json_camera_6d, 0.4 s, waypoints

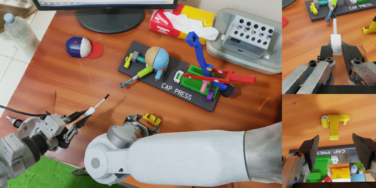R 23 82 784, 27 -13 95, -84 -51 17, 49. L -154 57 756, 62 -42 66, 70 68 -22, 15. Camera 842, 0 -31 -95
{"right": {"position": [0.023, 0.082, 0.784], "rotation": [-0.463, 0.850, 0.252, -0.844, -0.509, 0.168], "gripper": 0.049}, "left": {"position": [-0.154, 0.057, 0.756], "rotation": [0.358, -0.596, -0.719, 0.697, 0.683, -0.219], "gripper": 0.015}}

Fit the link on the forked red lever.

{"right": {"position": [0.034, 0.078, 0.821], "rotation": [-0.464, 0.850, 0.251, -0.842, -0.511, 0.172], "gripper": 0.045}, "left": {"position": [-0.154, 0.057, 0.756], "rotation": [0.358, -0.596, -0.719, 0.697, 0.683, -0.219], "gripper": 0.000}}
